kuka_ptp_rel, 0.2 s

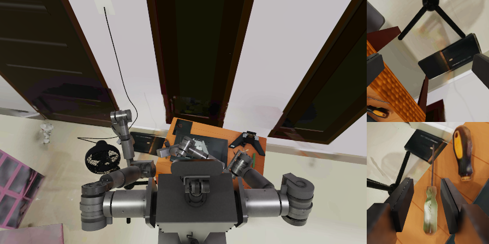R joints 144 -111 -146 -64 21 75 45, 441 175 58, 46 39 -80, 38 -90 -21, 25. L joints -121 -107 87 -104 21 134 -128, 458 411 117, -1 -1 -100, 68 73 -2, 80. Camera -198 27 1380, 54 2 -84, 0 -100 -2

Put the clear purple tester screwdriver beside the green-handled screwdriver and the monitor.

R: PTP_REL {A1 -0.06, A2 0.63, A3 0.46, A4 -2.57, A5 0.19, A6 1.78, A7 -0.09}
R: GRIP(41.9)
